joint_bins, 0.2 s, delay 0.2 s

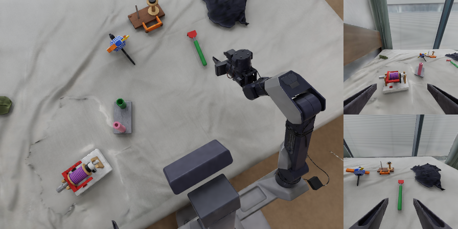R joints -2 101 -51 -42 -3 1, 500 -360 209, 83 -8 -56, -10 -99 -1, 48. L joints 0 0 -1 -3 0 0, 150 329 290, 92 -3 -39, -2 -100 1, 95. Camera 222 29 1070, 19 -11 -98, -50 -87 0

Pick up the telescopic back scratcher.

128 142 121 122 127 128 129 128 128 128 128 128 128 255
